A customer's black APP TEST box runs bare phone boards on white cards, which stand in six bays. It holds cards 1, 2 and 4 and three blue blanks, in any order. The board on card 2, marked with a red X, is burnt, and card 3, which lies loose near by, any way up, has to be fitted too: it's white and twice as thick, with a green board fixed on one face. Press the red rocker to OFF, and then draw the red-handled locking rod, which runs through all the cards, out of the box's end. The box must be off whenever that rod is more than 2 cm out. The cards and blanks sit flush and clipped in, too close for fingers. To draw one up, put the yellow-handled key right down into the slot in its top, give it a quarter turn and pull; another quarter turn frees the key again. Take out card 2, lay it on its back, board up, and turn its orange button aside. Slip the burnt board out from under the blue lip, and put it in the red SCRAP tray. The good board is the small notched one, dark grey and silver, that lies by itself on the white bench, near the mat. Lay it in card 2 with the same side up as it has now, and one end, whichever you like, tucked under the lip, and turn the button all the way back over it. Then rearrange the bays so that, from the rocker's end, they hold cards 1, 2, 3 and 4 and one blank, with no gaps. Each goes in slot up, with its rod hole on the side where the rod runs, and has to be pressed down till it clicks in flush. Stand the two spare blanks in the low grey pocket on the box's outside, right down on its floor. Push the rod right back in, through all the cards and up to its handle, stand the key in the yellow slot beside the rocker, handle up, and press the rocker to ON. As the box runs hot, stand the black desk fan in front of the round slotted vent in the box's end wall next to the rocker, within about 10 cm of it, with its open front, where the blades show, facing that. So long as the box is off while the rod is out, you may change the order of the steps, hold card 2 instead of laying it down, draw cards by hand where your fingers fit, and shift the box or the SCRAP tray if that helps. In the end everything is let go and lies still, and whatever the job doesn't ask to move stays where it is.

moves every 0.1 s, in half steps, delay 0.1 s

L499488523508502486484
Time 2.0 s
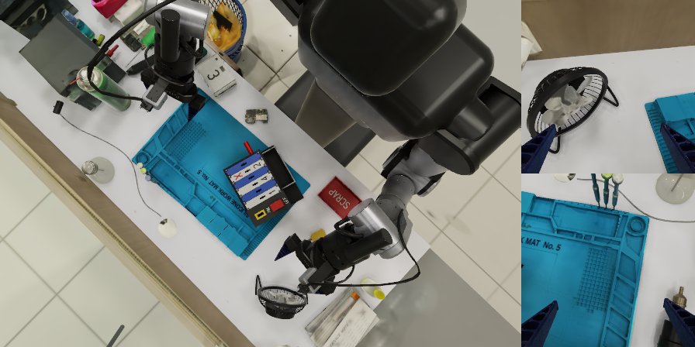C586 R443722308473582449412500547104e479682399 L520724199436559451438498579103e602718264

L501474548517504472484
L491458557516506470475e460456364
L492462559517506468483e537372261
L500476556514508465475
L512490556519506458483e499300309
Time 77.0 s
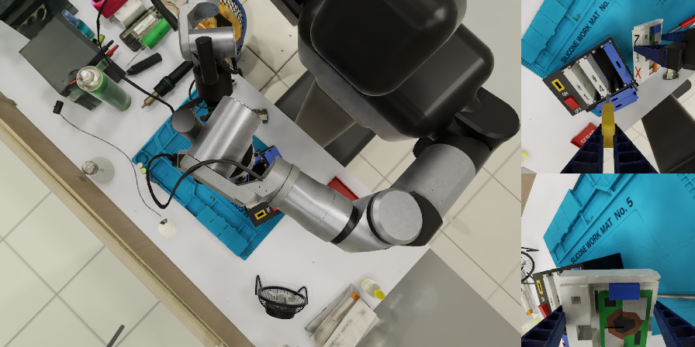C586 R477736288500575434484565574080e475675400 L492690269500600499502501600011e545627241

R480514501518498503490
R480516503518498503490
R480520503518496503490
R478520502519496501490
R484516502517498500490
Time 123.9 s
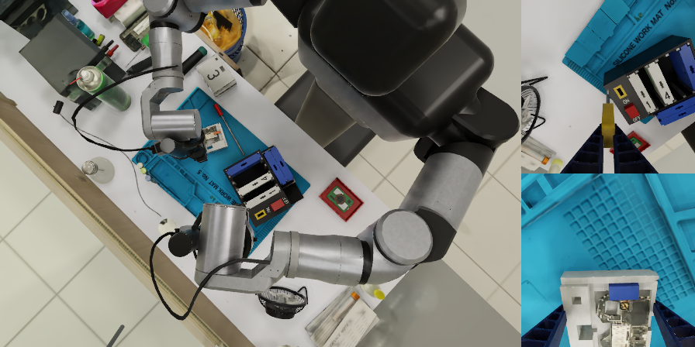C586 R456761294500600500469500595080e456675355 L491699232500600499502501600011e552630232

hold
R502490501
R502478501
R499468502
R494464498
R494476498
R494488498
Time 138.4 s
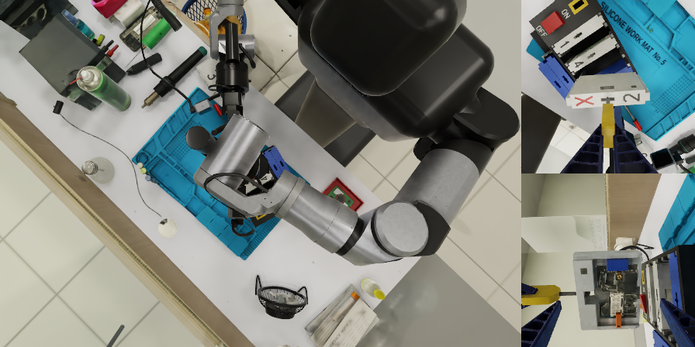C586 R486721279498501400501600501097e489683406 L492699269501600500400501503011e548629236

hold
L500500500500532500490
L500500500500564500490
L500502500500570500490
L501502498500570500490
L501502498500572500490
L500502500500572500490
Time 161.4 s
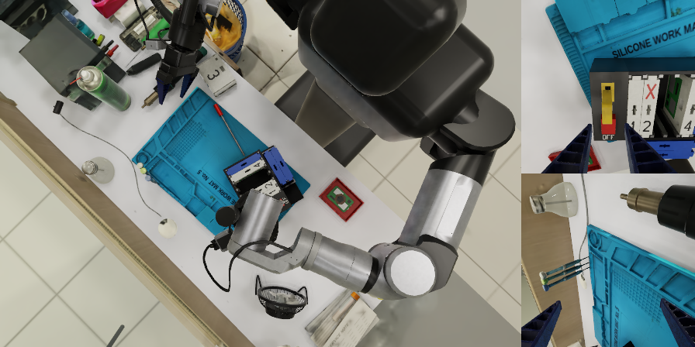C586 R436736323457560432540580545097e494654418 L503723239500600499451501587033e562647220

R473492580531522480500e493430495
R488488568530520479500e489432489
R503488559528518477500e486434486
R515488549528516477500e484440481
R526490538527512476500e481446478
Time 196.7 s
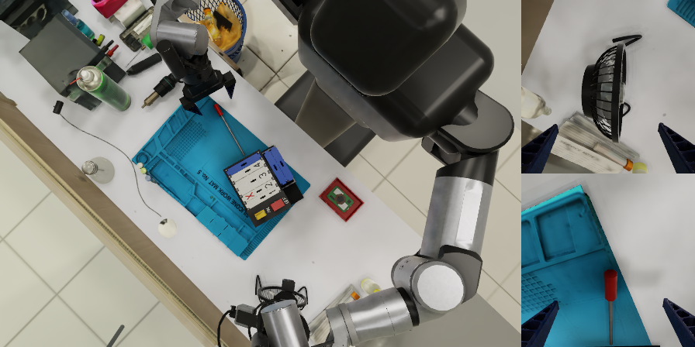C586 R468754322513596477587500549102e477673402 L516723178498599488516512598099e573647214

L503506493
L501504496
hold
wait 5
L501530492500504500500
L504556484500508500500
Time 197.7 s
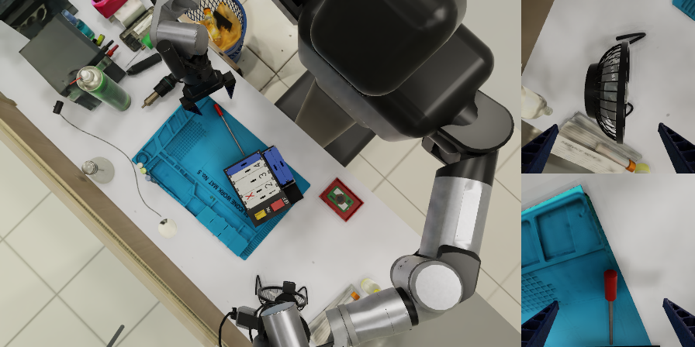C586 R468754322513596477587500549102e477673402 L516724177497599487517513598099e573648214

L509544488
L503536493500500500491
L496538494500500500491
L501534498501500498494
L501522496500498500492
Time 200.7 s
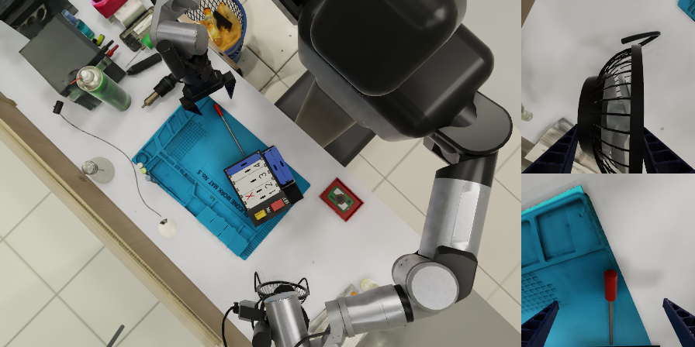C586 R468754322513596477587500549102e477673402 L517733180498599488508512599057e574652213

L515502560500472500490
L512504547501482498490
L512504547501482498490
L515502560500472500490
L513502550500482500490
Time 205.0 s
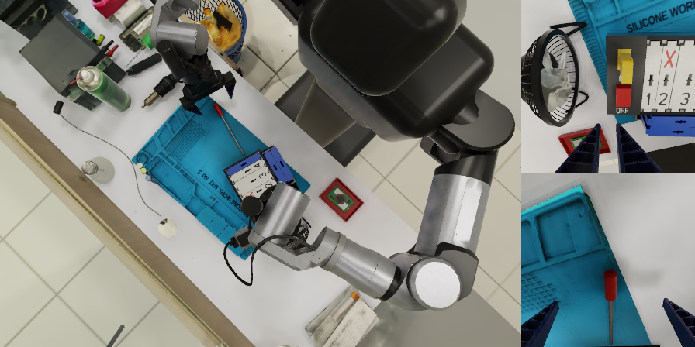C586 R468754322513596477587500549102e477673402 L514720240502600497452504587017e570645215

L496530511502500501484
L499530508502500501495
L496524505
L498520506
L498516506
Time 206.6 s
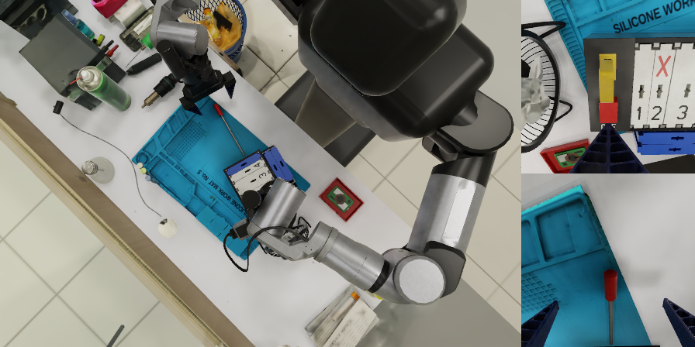C586 R468754322513597477587500549096e477673402 L513730244501600499451501587000e568651216

R503518497500500500460
R501516496500500500463
R501514496500500500476
R501514496500500500490
R501512496
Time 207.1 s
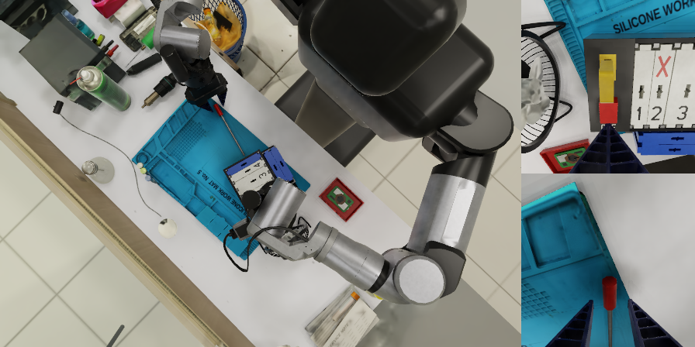C586 R469758321513597477587500549035e477676401 L513731244500600499451501587000e568651216

R501510496
R499510497
R499510497
R501508498
R501508498
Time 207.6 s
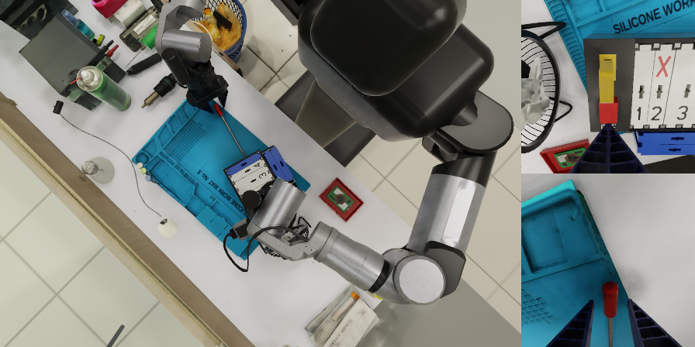C586 R469760320513597477587500549035e477678401 L513731244500600499451501587000e568651216

R501508498
R499506497
R498502499500500500465
R498502499500500500465
R500502500500500500479
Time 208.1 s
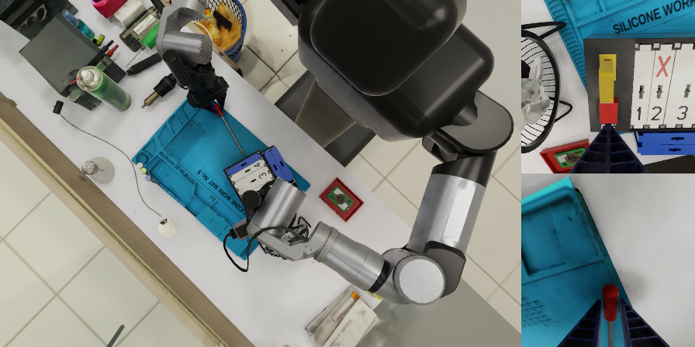C586 R469761320513597477587500549017e477679400 L513731244500600499451501587000e568651216

R500500500500500500487
R499500502500500500487
R499500502500500500487
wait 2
R499490502
R499480502
R500484500
R501494498
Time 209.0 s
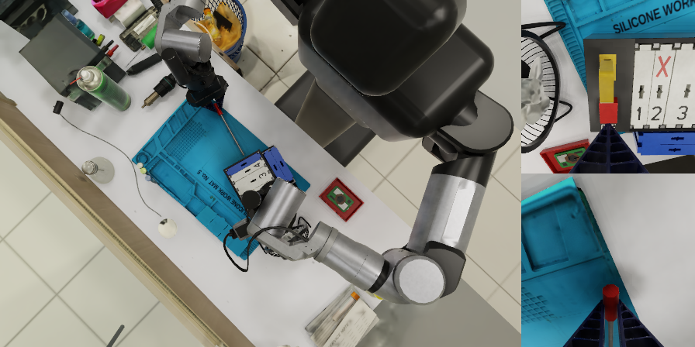C586 R469759320513596477587500549014e477677401 L513731244500600499451501587000e568651216

hold
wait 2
R504480501498502499490e501488509
R516440508496504499490e505460526
R528414515496502499490e508440535
R530428512e504448527
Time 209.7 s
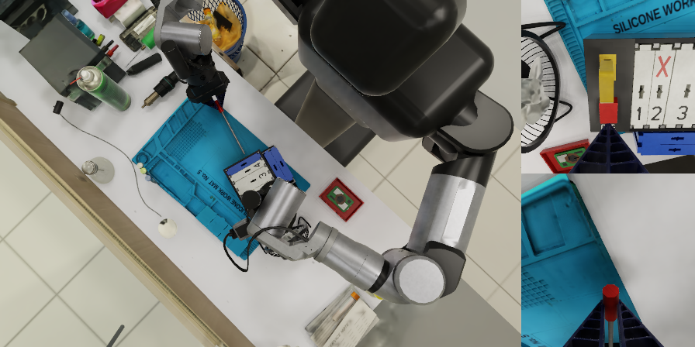C586 R472751321513596475588500547014e477673403 L513731244500600499451501587000e568651216

R515468506e504474512
R504492501
hold
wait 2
R501500498498498499490
R502500494
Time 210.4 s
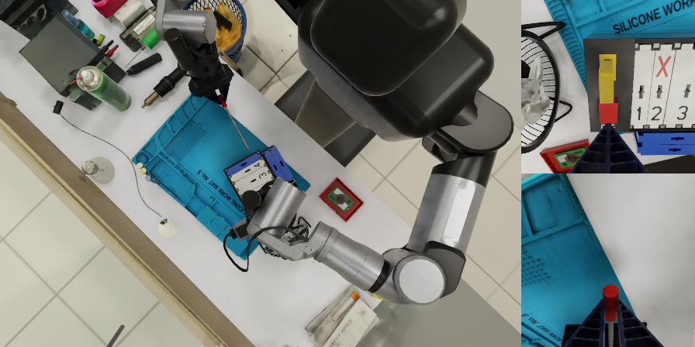C586 R475745322514596475588500548014e478668406 L513731244500600499451501587000e568651216

R501500492
R503500493
R503500493
R505500493
R505500491
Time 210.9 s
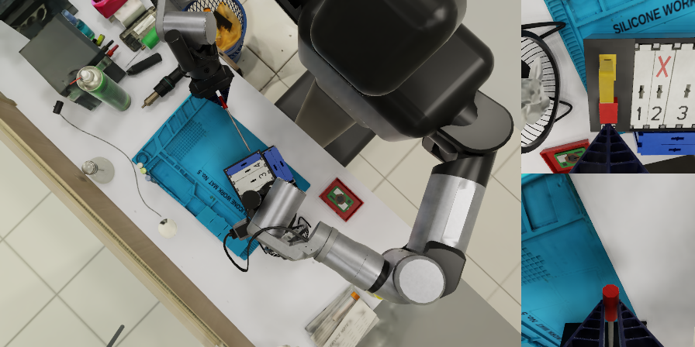C586 R475745321514596474588500548014e477668405 L513731244500600499451501587000e568651216

R505500491
R503500493
R505500493
R505500493
R505500491
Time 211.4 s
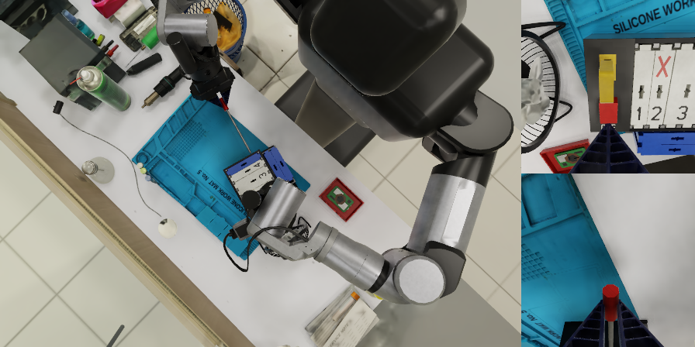C586 R476745319514596474588500548014e477669405 L513731244500600499451501587000e568651216

R505500493
R504500495
R501500496
hold
hold
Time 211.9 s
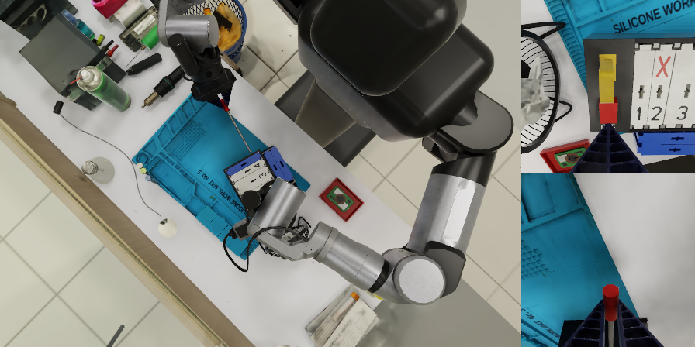C586 R476744319514596474587501549014e476669404 L513731244500600499451501587000e568651216

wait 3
R506500490
R512500479
R515500472
R515498472
R516498474
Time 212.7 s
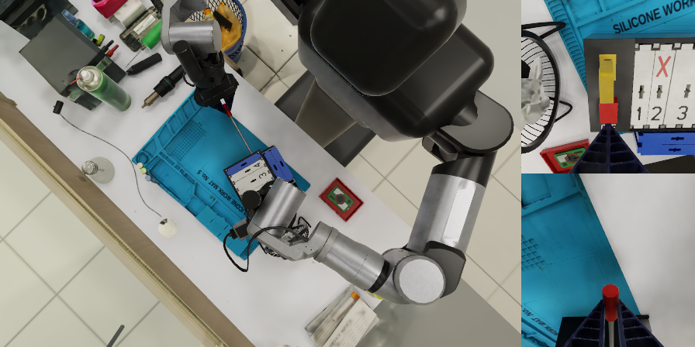C586 R478745315514596474588500548014e475672401 L513731244500600499451501587000e568651216

R517498472
R517500472
R511500483
R510498485
R512498479
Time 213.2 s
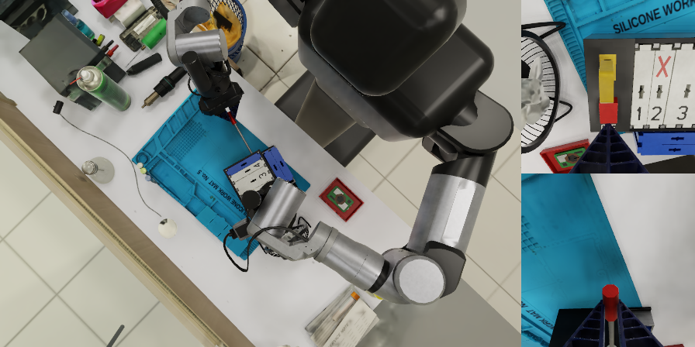C586 R481745309514596474587500549014e472676396 L513731244500600499451501587000e568651216

R515498473
R515500473
R516500474
R516498474
R515498473
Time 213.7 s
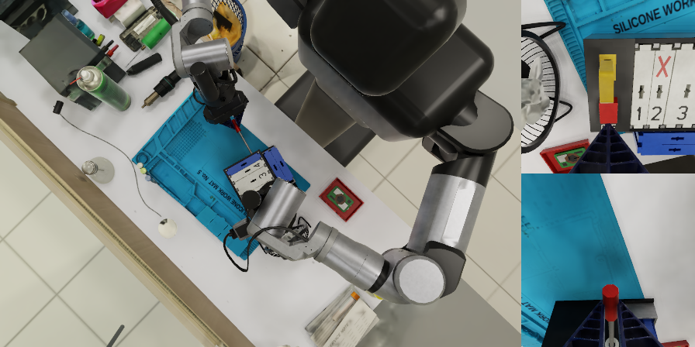C586 R485745303514596474588500548014e470681390 L513731244500600499451501587000e568651216

R511500483
R511500483
R512500479
R515500473
R514500475
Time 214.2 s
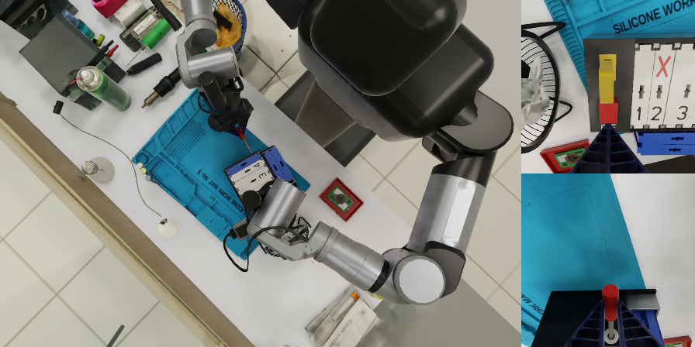C586 R488745297514596474587501549014e469685383 L513731244500600499451501587000e568651216

R514500475
R514500475
R515500473
R508500484
R508500486
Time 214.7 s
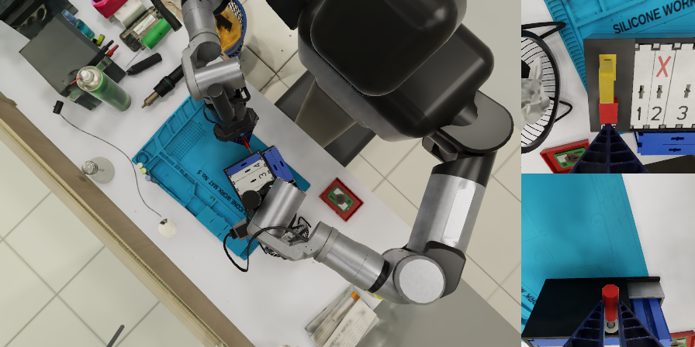C586 R492745291514596474587501549014e468689376 L513731244500600499451501587000e568651216

R510500480
R508500484
R507500488
R508500486
R505500491
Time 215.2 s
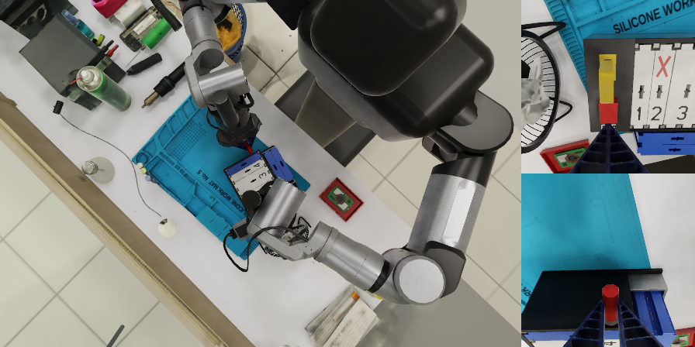C586 R494745287514596474587501549014e468691372 L513731244500600499451501587000e568651216

hold
R501500498500498500527
R501500498500498500527
R500500500500500500521
hold
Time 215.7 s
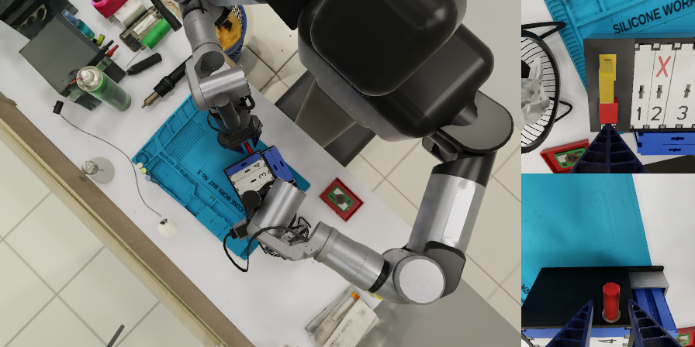C586 R494745286514596474587501549037e468691370 L513731244500600499451501587000e568651216

hold
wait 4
R499488502
R496476505
R492470505
R492470505
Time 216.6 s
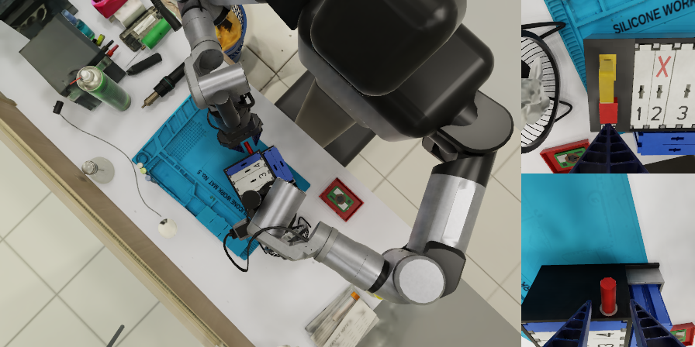C586 R494742287515596474587500549039e467690370 L513731244500600499451501587000e568651216

R493470506e479470505
R493470506e479466505
R494480504
R496490500
R498498499
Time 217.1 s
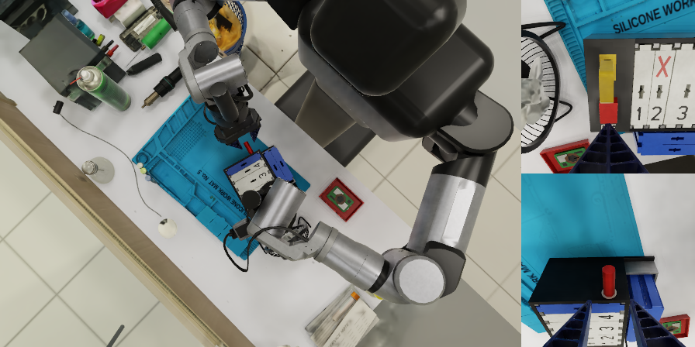C586 R493736289514596474587500549039e464685371 L513731244500600499451501587000e568651216

hold
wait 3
L498526499
L494550498
L501546498
L501526498
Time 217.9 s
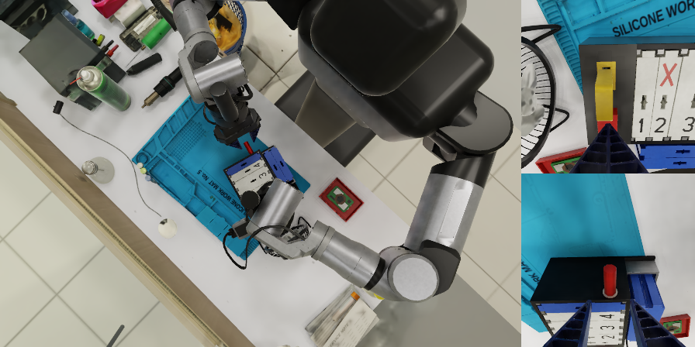C586 R493736289514596474587501549039e464685371 L512736244500600499451501587000e567654217

L500518500
L502518501
L504512501
L504508501
L506486502501500498514
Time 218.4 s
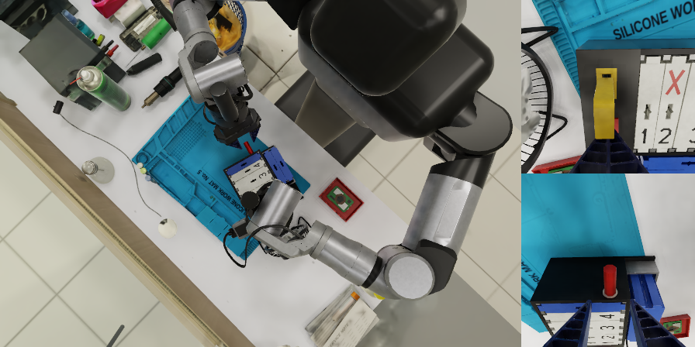C586 R493736289514596474587501549039e464685371 L511739244500600499451501587000e567655217

L509466504501500498506
L520450510500500500520
L527448515499500502516
L535448520500502500532e524484488
L535448520500502500522e523482490
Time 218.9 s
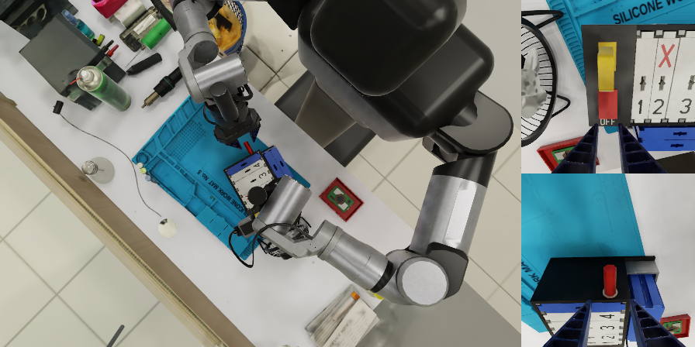C586 R493736289514596474587501549039e464685371 L516730246501600499451501587026e570651215

L521470512502500501512
L506490502
hold
hold
hold
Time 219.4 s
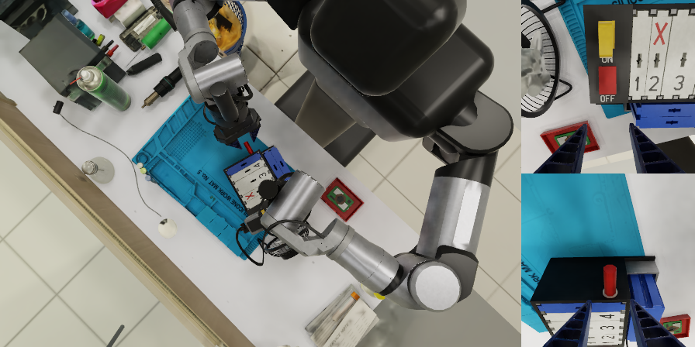C586 R493736289514596474587501549039e464685371 L520725248500600500451500587043e572649214

hold
hold
hold
hold
hold
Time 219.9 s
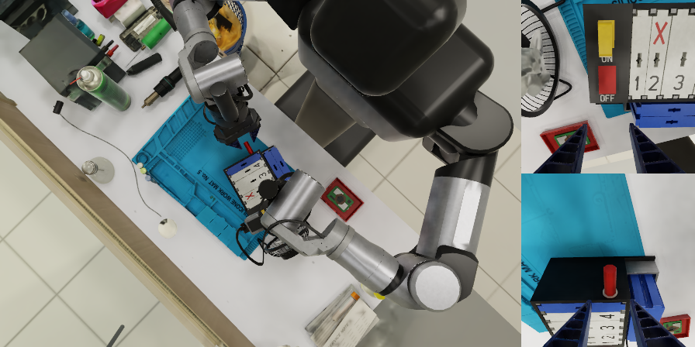C586 R493736289514596474587501549039e464685371 L520725248501600500451500587043e572649214

hold
hold
hold
hold
hold
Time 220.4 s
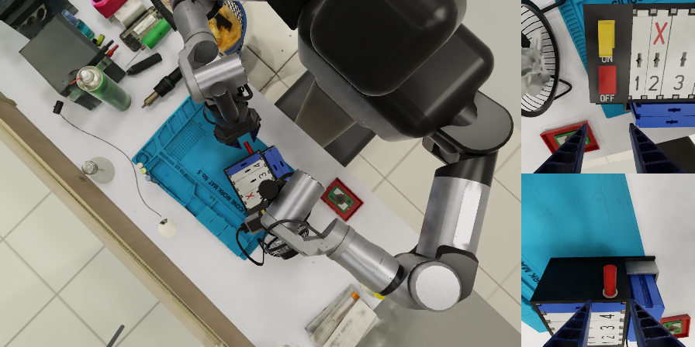C586 R493736289514596474587501549039e464685371 L520725248500600500451500587043e572649214

done
